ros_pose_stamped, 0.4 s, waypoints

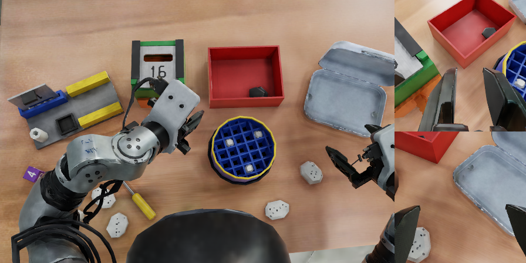R 239 -270 92, 72 34 -60, 42 -91 -2, 82. L 299 15 128, 58 -55 -60, -69 -72 -1, 25. Camera 113 16 689, 25 -1 -97, -4 -100 0
right_pose: {position: {x: 0.2387, y: -0.2699, z: 0.0916}, orientation: {x: -0.874, y: -0.187, z: -0.436, w: 0.103}}
right_gripper: {position: 0.0816}
left_pose: {position: {x: 0.2988, y: 0.0149, z: 0.1281}, orientation: {x: 0.829, y: -0.336, z: 0.415, w: 0.165}}
left_gripper: {position: 0.0249}

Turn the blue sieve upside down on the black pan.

right_pose: {position: {x: 0.2389, y: -0.2699, z: 0.0918}, orientation: {x: -0.874, y: -0.187, z: -0.437, w: 0.103}}
right_gripper: {position: 0.0818}
left_pose: {position: {x: 0.2885, y: -0.0498, z: 0.1088}, orientation: {x: 0.794, y: -0.491, z: 0.295, w: 0.204}}
left_gripper: {position: 0.0243}
